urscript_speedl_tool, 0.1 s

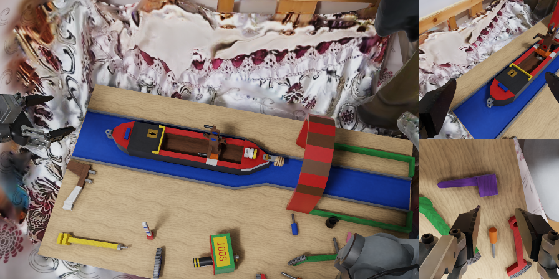R 262 1099 124, -8 100 -3, -48 -6 -87, 38. L -304 915 462, 71 50 49, 59 -7 -80, 89. Camera 1290, 0 92 40, 100 0 0

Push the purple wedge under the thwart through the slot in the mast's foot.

speedl(in_tool([0.026, -0.022, 0.005, 0.06, 0.19, -0.32]), a=5) # right
rq_move(160) # right
speedl(in_tool([0.000, 0.000, 0.000, 0.00, 0.00, 0.00]), a=5) # left
rq_move(29) # left
